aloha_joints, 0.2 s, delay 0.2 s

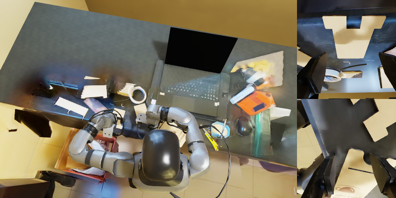R joints -87 -4 81 28 94 78 -18, 213 22 12, -1 -5 -100, 95 -31 0, 50. L joints -37 86 -44 -14 77 -51 -22, 244 227 42, 32 -8 -95, 23 97 0, 80. Camera -15 44 1107, 33 1 -94, 2 -100 0
[-0.653, 1.496, -0.762, -0.251, 1.344, -0.890, -0.378, 1.00, -1.511, -0.066, 1.421, 0.485, 1.649, 1.363, -0.313, 0.63]

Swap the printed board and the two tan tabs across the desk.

[-0.648, 1.506, -0.755, -0.256, 1.343, -0.878, -0.377, 1.00, -1.517, -0.060, 1.423, 0.507, 1.627, 1.362, -0.274, 0.09]
